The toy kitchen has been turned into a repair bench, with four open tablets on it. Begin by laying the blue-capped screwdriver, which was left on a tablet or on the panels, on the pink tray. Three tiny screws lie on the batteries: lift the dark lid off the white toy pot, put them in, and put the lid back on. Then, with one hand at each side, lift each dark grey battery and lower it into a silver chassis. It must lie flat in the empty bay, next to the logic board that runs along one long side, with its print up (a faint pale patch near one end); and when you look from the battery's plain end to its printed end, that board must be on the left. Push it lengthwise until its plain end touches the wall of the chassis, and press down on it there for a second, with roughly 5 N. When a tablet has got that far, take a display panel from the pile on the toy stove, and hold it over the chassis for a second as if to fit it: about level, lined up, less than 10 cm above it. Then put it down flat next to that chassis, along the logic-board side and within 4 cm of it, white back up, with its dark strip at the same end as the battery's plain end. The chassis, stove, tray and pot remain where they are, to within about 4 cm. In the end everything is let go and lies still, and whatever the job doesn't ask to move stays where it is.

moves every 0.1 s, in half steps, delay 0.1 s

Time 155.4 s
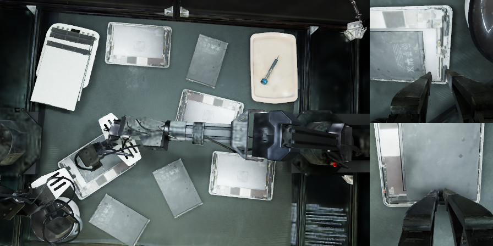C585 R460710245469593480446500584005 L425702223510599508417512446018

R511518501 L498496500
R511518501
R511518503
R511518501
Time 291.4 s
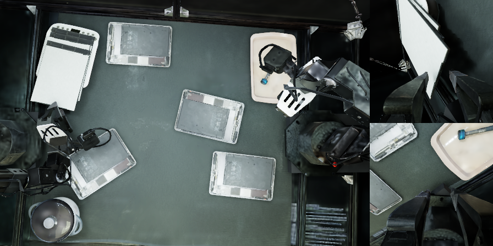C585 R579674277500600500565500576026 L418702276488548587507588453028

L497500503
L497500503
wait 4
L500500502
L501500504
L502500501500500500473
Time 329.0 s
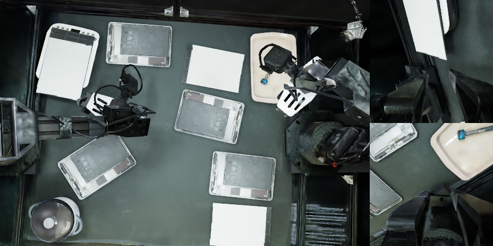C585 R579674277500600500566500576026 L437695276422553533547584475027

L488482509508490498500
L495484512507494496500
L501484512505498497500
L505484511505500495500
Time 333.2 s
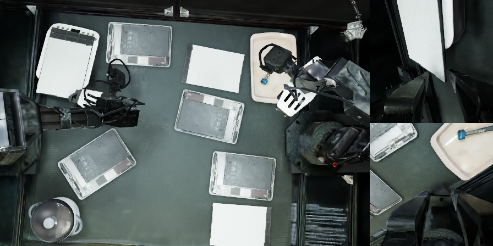C585 R579674277500600500566500576026 L429704280421553531549585481015

L502500501500500500486
L502502501500502500489
L502502501500502500489
L502502501500502500489
L500500492
L498498484
L497488480502500508490
L496476478506500517490
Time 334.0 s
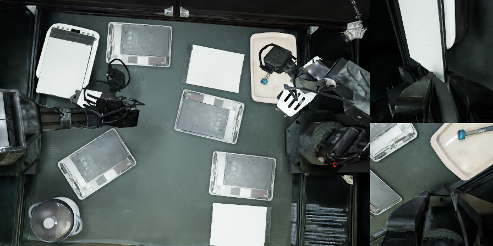C585 R579674277500600500566500576026 L428702279419550532546587482011

L496460478511500528490
L501454481513500536492
L504450483515500542494
L505446486517502543500
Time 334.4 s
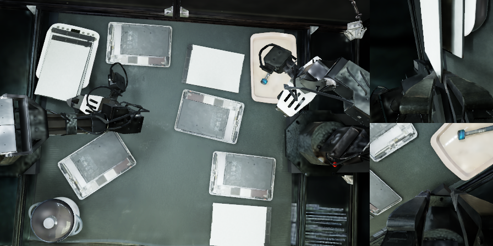C585 R579674277500600500566500576026 L427695277412533534530595488004

L511452501516514537500
L518458514516524531500
L526474528511536520500
L530486538507542511498
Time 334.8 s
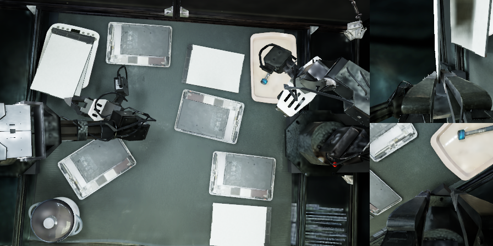C585 R579674277500600500566500576026 L429688279412513546512599493003

L531496541503546505498
L529498542503548503498
L529496542502548501498
L529492542502546500498
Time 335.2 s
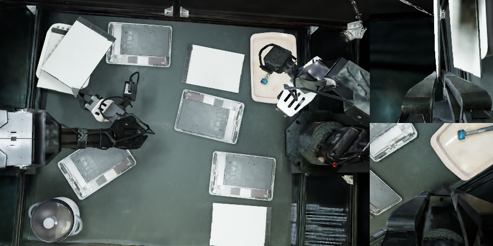C585 R579674277500600500566500576026 L434689287428511568508599492003

L529490540502546501498
L529492540502546501498
L531492540504548499498
L530492538502548500498
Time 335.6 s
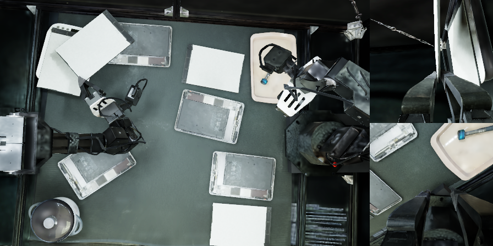C585 R579674277500600500566500576026 L439688295449511585505599490003

L530494538502548500498
L532494537504546499498
L532494537504546499498
L529494540502546500498
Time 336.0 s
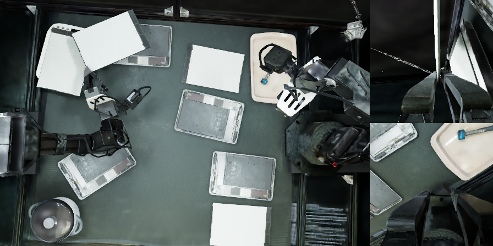C585 R579674277500600500566500576026 L445688302475511596502599489003

L527494542501546498498
L526494543501544498498
L517494527502528500498
L514494523502524500498
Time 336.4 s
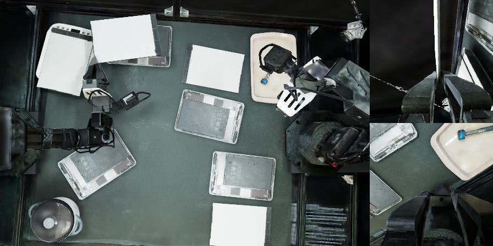C585 R579674277500600500566500576026 L450688310502511599499599489003

L516496523502524500498
L512496524501524498498
L509496518501518498498
L507500513502514500498
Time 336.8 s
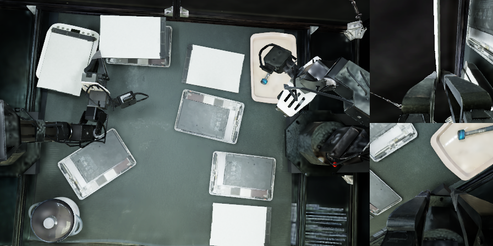C585 R579674277500600500566500576026 L453688313515511598498599489003

L505504511502510500498
L504508509502510500498
L502512510502508500498
L500516508502508500498
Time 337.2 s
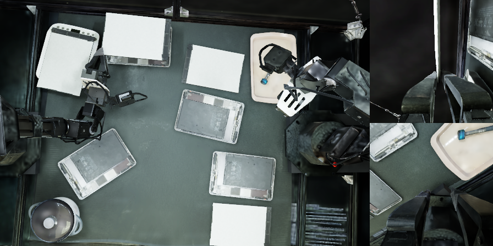C585 R579674277500600500566500576026 L454689315521510597498599490003

L497512505
L494508501
L494504501
L494504500
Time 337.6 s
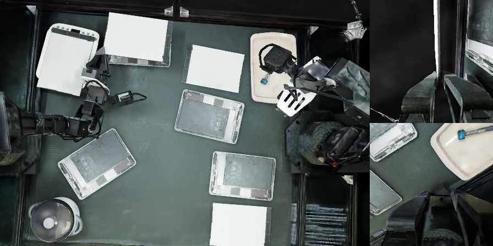C585 R579674277500600500566500576026 L455690315523510597498599490003

L496502501
hold
hold
hold
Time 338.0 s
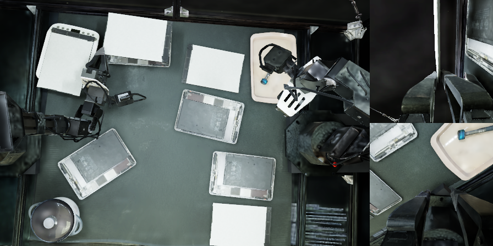C585 R579674277500600500566500576026 L454690316523510597498600491003

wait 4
L500498469496498501505
L499498440494496501500
L506498436494498501500
L509494430492500500500
L503494425492496500500
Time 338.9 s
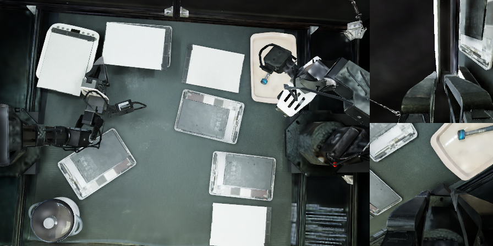C585 R579674277500600500566500576026 L453691307519513597497599487003

L505494414492496500500
L510494435493498498500
L511490437493498496500
L507490430491496498500
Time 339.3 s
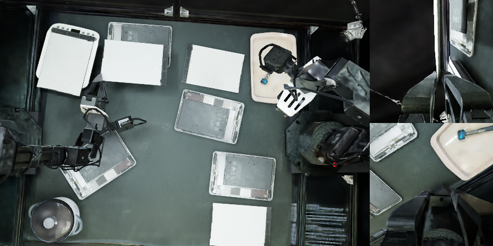C585 R579674277500600500566500576026 L452691294515518597496598482003

L510492413491496498500
L514492432493500498500
L512508441485500498500
L508524442477496500500
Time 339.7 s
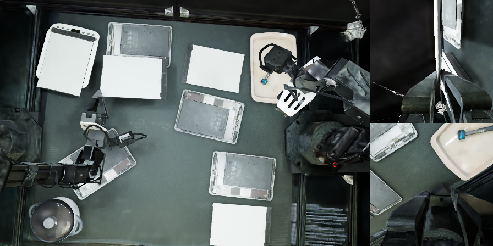C585 R579674277500600500566500576026 L452692284512522597495597478003

L511520454483500498500
L513526472481502499500
L514538490475502500500
L513528495481502499500
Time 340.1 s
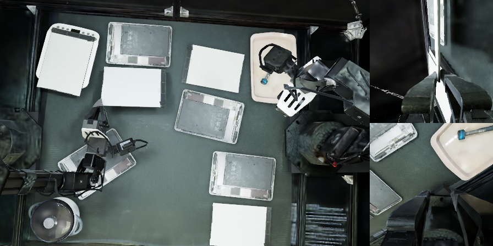C585 R579674277500600500566500576026 L452698279511534593494594467003

L511526495475502500500
L510528491468502502500
L510520491471502501500
L506520492473502501500
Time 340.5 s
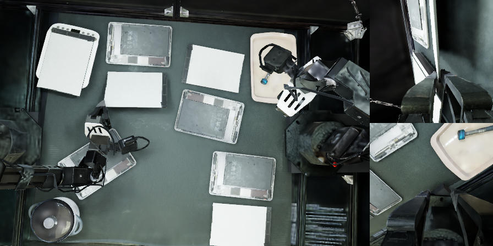C585 R579674277500600500566500576026 L453702278510547588494588453005

L504522491474504503505
L504524491472504503500
L502520491476502504500
L502520491478502502505
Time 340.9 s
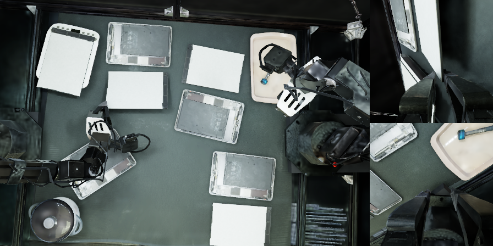C585 R579674277500600500566500576026 L453705277510558580493581442007

L500522492476502502500
L500526492474502503500
L500522492480502503505
L499516494488500503500
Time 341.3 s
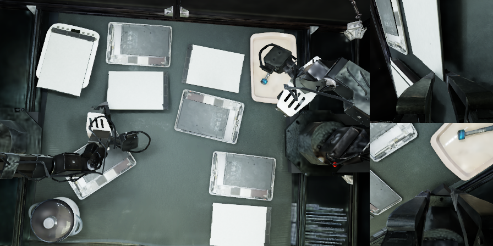C585 R579674277500600500566500576026 L453707277510567574492575434011

L497512495492500502505
L499510494
L499510494
L499508494
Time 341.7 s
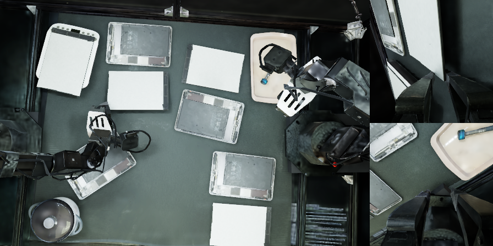C585 R579674277500600500566500576026 L453708277510568573492573433012

L499506496
L500504498498500500505
L500504498
hold
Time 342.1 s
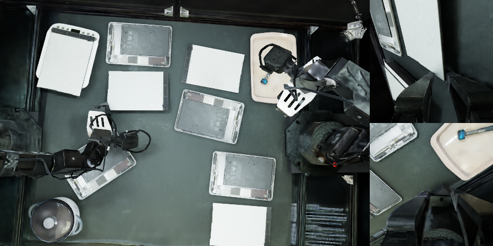C585 R579674277500600500566500576026 L453708276510569572491572431013

hold
L499502496492502502509
L499502496485502504500
L500498498472500503514
